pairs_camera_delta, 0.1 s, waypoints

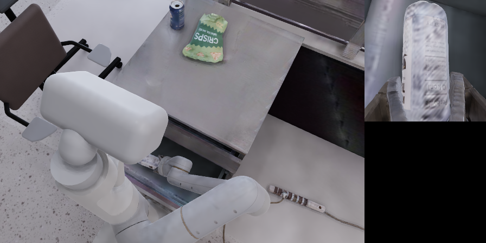R -125 219 1446, -43 1 90, 37 -91 19, 63. Camera 970, 0 -42 -91

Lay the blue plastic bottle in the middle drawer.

position x=+0 y=+4 z=+7 rotation rx=-0.2 ry=+0.0 rz=+0.6 grip=-11
